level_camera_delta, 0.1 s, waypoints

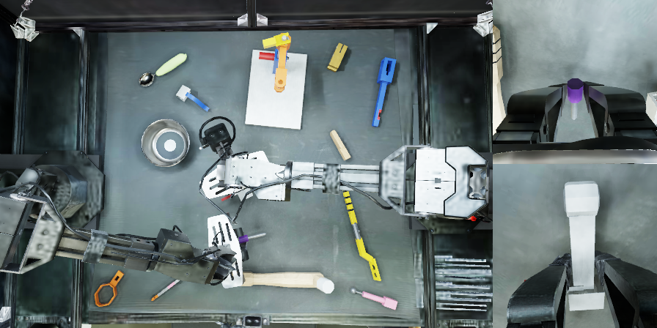R -42 811 27, -4 100 -1, 90 4 43, 18. L -32 812 -116, 21 97 8, -24 -3 97, 15. Camera 855, -2 100 8, 100 2 0

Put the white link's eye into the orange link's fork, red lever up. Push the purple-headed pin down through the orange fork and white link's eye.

R479470496497509539483 L505489498499501497485
